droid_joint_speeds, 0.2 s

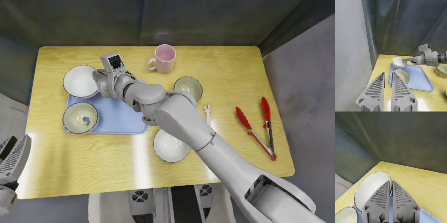R joints -48 13 -39 -75 26 -42 -12, 590 296 74, 59 59 -56, 55 -79 -26, 8. L joints 131 3 -54 -156 -40 43 -20, 331 425 200, 86 1 -51, 4 -100 3, 25. Camera 262 101 619, 29 -10 -95, -7 -99 8

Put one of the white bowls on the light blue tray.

[0.01, -0.02, -0.03, 0.19, -0.02, 0.19, 0.07, 1.00, 0.00, 0.00, 0.00, 0.00, 0.00, 0.00, 0.00, 0.79]
